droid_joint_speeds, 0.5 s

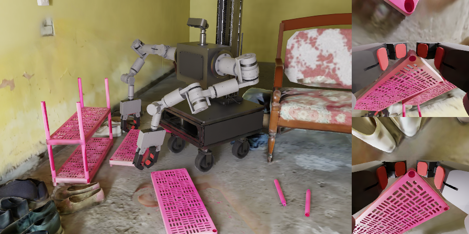R joints -70 3 24 -94 76 43 97, 224 -661 30, 5 -5 -100, -99 -12 -4, 3. L joints 16 113 43 -34 72 -44 24, 425 -42 40, 18 -18 -97, 98 9 17, 2. Camera 1239 1547 1042, -52 -78 -34, -83 56 0

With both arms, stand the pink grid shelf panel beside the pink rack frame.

[0.00, 0.01, -0.01, 0.01, -0.01, -0.01, 0.01, 1.00, 0.03, -0.03, -0.08, -0.05, 0.15, 0.01, -0.06, 1.00]
